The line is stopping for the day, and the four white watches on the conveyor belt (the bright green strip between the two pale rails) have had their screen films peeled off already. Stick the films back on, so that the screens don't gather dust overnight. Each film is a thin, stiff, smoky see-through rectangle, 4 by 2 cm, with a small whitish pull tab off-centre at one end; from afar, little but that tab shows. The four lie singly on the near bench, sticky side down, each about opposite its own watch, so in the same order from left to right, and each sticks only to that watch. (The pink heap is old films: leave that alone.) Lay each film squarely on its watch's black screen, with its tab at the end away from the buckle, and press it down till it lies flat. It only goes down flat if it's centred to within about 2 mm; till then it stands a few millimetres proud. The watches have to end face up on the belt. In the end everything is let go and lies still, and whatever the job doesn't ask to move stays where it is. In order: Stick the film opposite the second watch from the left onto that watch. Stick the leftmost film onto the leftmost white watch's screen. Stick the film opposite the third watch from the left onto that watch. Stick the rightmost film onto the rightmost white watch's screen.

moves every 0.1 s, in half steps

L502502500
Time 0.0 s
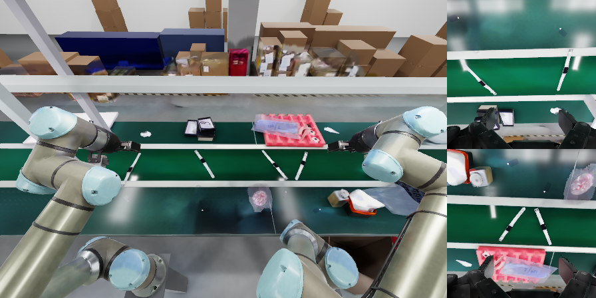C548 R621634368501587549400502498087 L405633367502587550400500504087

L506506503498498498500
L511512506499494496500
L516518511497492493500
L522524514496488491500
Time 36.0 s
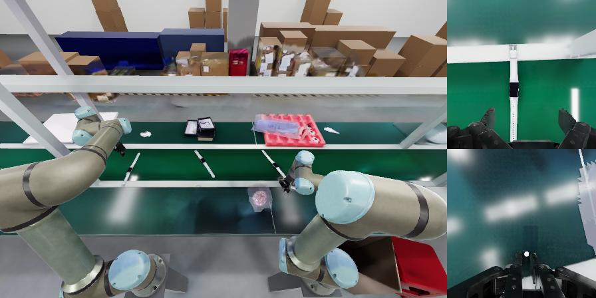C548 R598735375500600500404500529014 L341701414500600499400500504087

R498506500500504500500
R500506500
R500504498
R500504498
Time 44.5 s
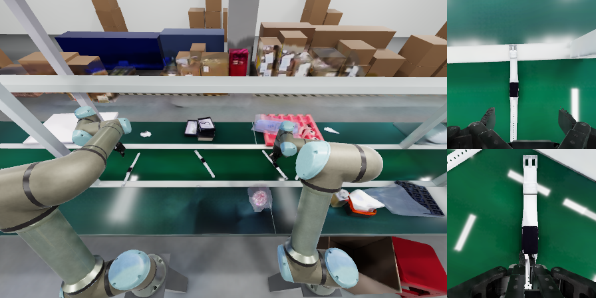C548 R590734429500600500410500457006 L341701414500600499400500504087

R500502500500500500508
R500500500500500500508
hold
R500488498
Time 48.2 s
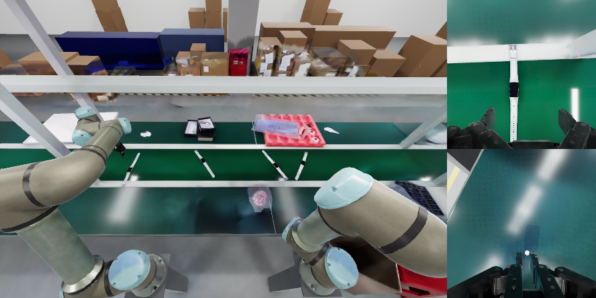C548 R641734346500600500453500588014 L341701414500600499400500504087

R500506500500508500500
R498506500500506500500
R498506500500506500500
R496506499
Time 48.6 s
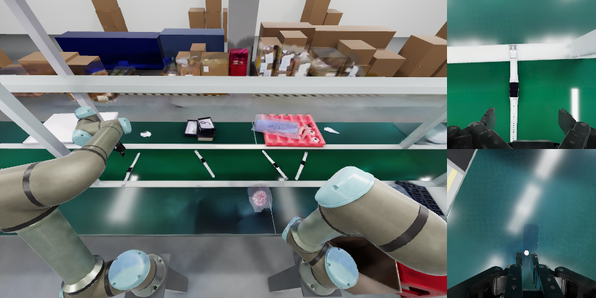C548 R641735347500600500456500590014 L341701414500600499400500504087

R496508499500506500500
R496506499500506500500
R498506500
R498504500
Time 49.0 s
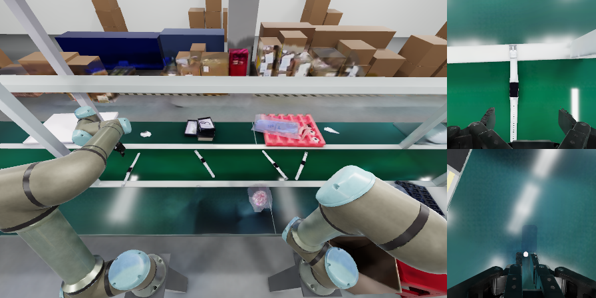C548 R641736347500600500459500591014 L341701414500600499400500504087

R498504500
hold
hold
R500504500
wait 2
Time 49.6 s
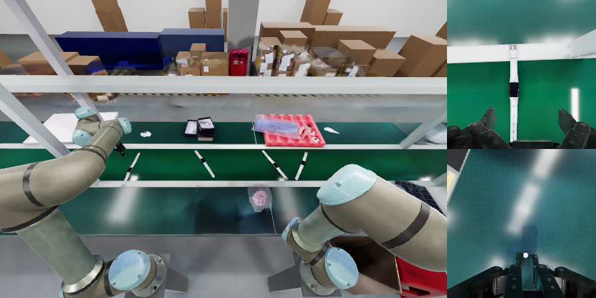C548 R641736347500600500459500591014 L341701414500600499400500504087

hold
R500502500
hold
hold
R500500500
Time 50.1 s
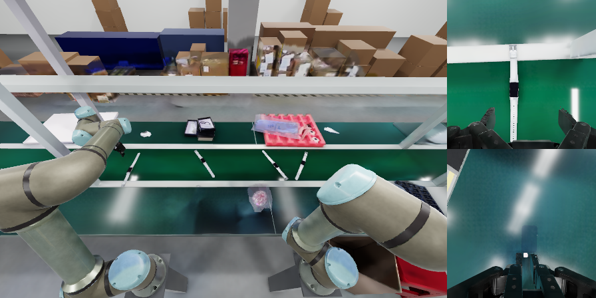C548 R641736347500600500459500591014 L341701414500600499400500504087

hold
R500498500
R500496500
hold
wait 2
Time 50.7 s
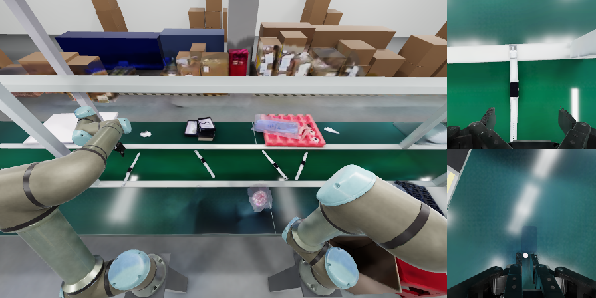C548 R641736347500600500459500591014 L341701414500600499400500504087

hold
R498500500
R496502497
R496502497
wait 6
R500500500500500500493
R500500500500500500493
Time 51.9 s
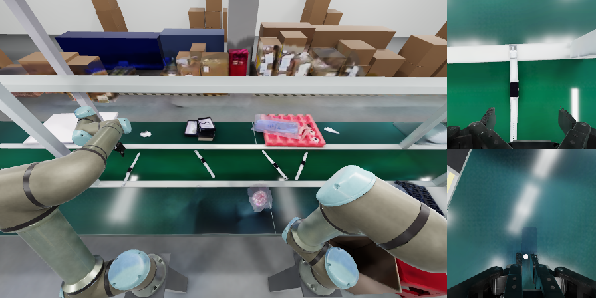C548 R640736346500600500459500591010 L341701414500600499400500504087

R500500500500498500491
hold
R500500500500500500494
R500500500500502500495
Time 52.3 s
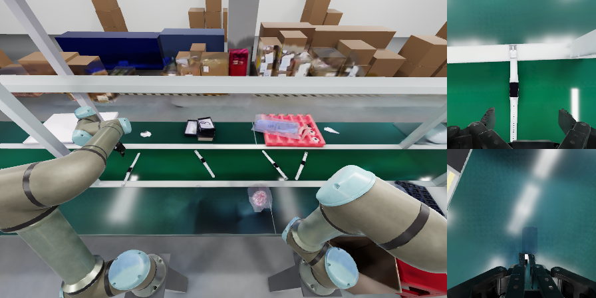C548 R640736346500600500459500591006 L341701414500600499400500504087

R500500500500502500494
hold
R500490500500506500494
R500480500500512500494
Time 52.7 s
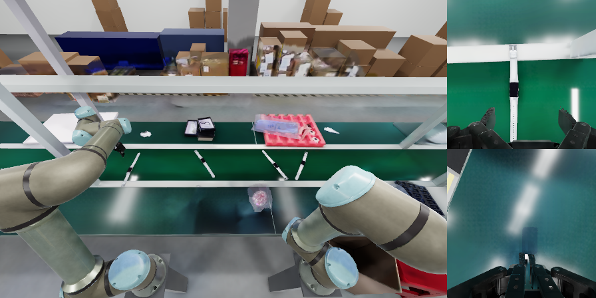C548 R640735346500600500461500592006 L341701414500600499400500504087

R500476512500528500494
R500478522500540500494
R498482530500546500494
R499482528500546500494
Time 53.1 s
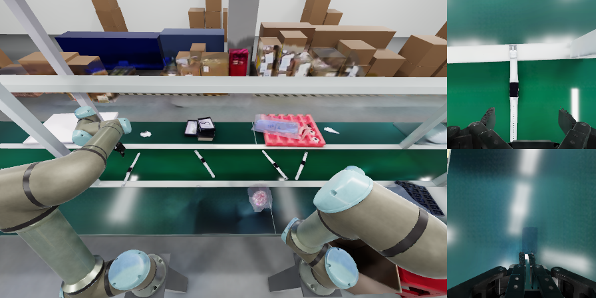C548 R640732349500600500481500598006 L341701414500600499400500504087

R498484530500544500494
R498482530500546500494
R496482530500546500494
R497482528500546500494
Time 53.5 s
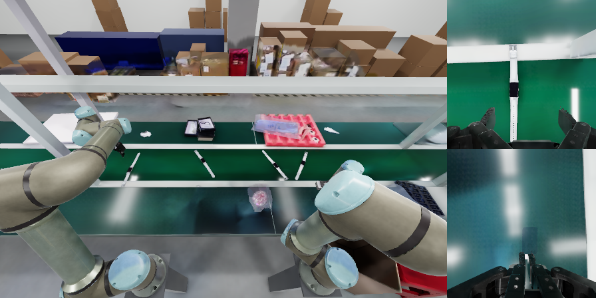C548 R640728355500600500514500599006 L341701414500600499400500504087

R496482530500546500494
R498482530500546500494
R498482530500546500494
R497484528500544502494
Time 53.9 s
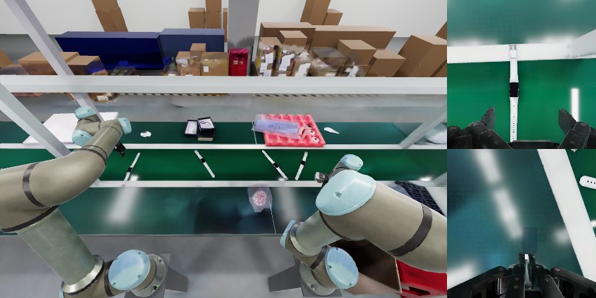C548 R639725361500600500542500591006 L341701414500600499400500504087

R496484530500544502494
R496482530500546500494
R498482530500546500494
R497482528500546500494
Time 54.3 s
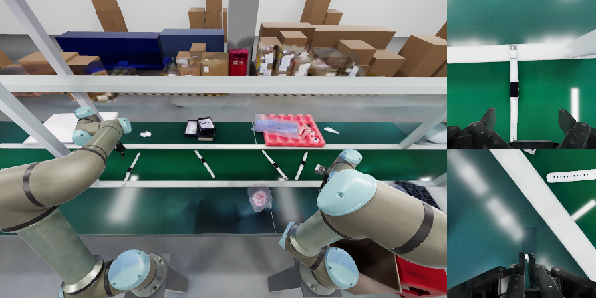C548 R639721366500600500566500575006 L341701414500600499400500504087

R498484530500546500494
R496482530500546500494
R498482530500546500494
R497482528500544500494
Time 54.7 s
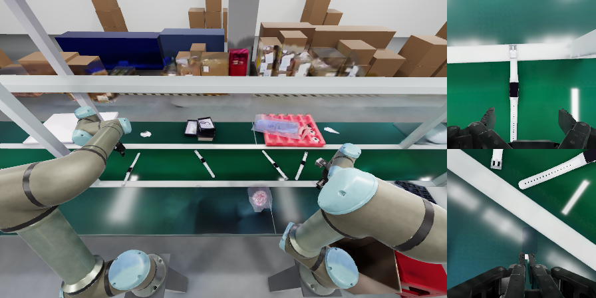C548 R639718371500600500585500553006 L341701414500600499400500504087

R496484530500546500494
R496484530500546502494
R496482530500546502494
R496482530500544500494
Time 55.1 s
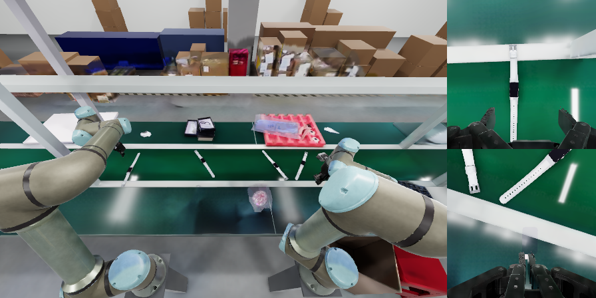C548 R638715377500600500597500526006 L341701414500600499400500504087

R496482530500544500494
R498484530500546500494
R499482528500546500494
R496484530500546500494
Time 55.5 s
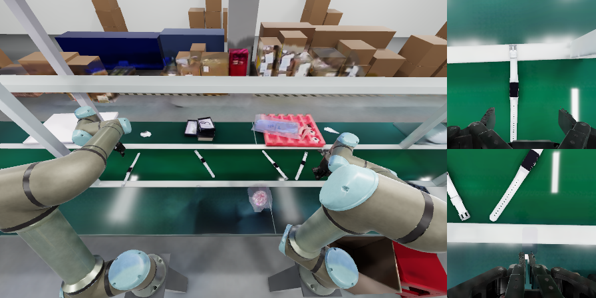C548 R638712381500600500600500501006 L341701414500600499400500504087

R499490518500528500494
R499496508500512500494
hold
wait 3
R500504510500504502494
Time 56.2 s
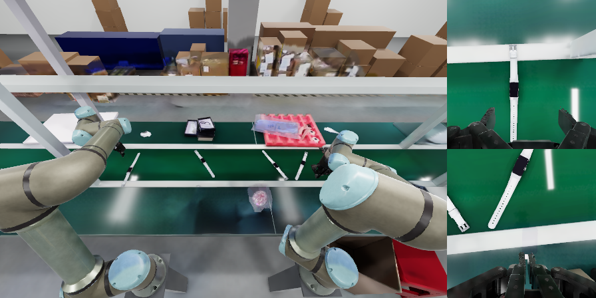C548 R638711384500600500599500488006 L341701414500600499400500504087

R503514537500512502494
R504528578500524500494
R502544610500536500494
R496560628498542500494
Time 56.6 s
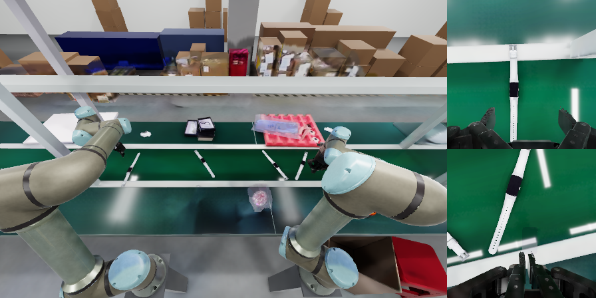C548 R638716398500600500596500472006 L341701414500600499400500504087

R492572631500544500494
R483576623500540500494
R481570598500534500494
R486550564500522500494
